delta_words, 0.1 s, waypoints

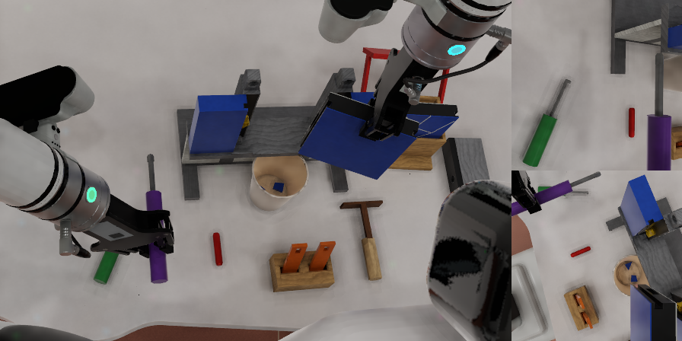R 227 579 319, -1 100 0, 26 0 97, 20. L 21 723 219, 50 87 3, 86 -50 11, 17. Camera 860, 17 90 40, 98 -18 0

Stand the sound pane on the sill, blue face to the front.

R left 27 away 9 ccw 10 close 20 L right 1 tipaway 0 close 17
